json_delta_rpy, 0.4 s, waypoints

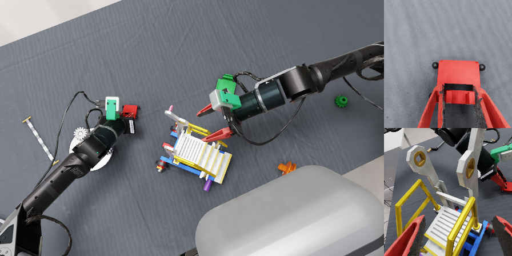R 355 -38 238, 14 89 -44, 93 -27 -24, 65. L 538 145 32, 49 -43 -76, -52 -84 15, 24. Camera 217 68 923, 21 -10 -97, -44 -90 0

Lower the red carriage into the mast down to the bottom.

{"right": {"position": {"x": 0.1, "y": -0.1, "z": 0.0}, "grip": 0.74}, "left": {"position": {"x": -4.9, "y": -20.8, "z": 63.2}, "rotation": {"roll": -6.2, "pitch": 18.2, "yaw": 13.3}, "grip": 0.00}}
